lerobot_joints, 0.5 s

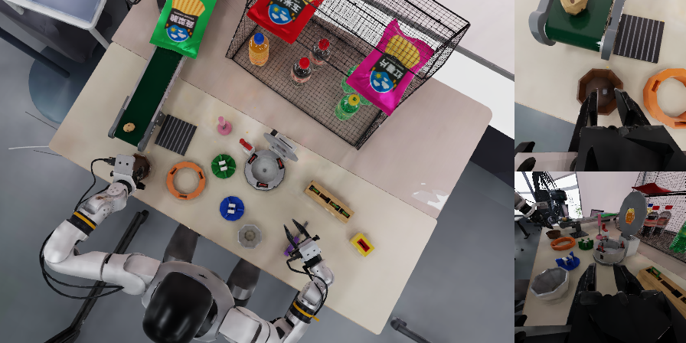R joints -1 -39 -11 -5 30 8 67, 268 -148 113, 47 85 -21, 87 -49 -2, 23. L joints 49 81 33 -24 -106 30 28, 200 337 62, 54 19 -82, 31 -95 -1, 24. Camera 263 -42 1268, 8 4 -100, 47 -88 0
{"right_j1.pos": -0.7, "right_j2.pos": -39.3, "right_j3.pos": -11.3, "right_j4.pos": -5.5, "right_j5.pos": 30.5, "right_j6.pos": 8.4, "right_j7.pos": 66.9, "right_grip.pos": 29, "left_j1.pos": 49.3, "left_j2.pos": 81.0, "left_j3.pos": 33.1, "left_j4.pos": -24.4, "left_j5.pos": -106.0, "left_j6.pos": 30.3, "left_j7.pos": 28.4, "left_grip.pos": 29}

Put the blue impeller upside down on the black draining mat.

{"right_j1.pos": -26.2, "right_j2.pos": -39.2, "right_j3.pos": 16.1, "right_j4.pos": 7.9, "right_j5.pos": 14.3, "right_j6.pos": 1.6, "right_j7.pos": 81.8, "right_grip.pos": 30, "left_j1.pos": 46.2, "left_j2.pos": 78.1, "left_j3.pos": 33.0, "left_j4.pos": -24.9, "left_j5.pos": -105.2, "left_j6.pos": 33.9, "left_j7.pos": 29.5, "left_grip.pos": 30}
